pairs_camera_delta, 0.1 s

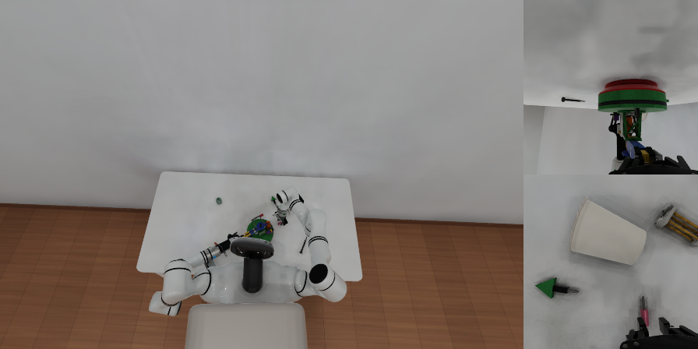R 104 259 1509, -2 51 86, 57 71 -41, 23. L -96 320 1379, 83 -31 47, -52 -73 44, 10. Camera 1473, 1 -50 -86

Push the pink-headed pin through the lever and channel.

R: position x=-5 y=+1 z=+1 rotation rx=+0.1 ry=-0.1 rz=+0.4 grip=+1 | L: position x=+0 y=+0 z=+0 rotation rx=+0.0 ry=+0.1 rz=-0.1 grip=-10
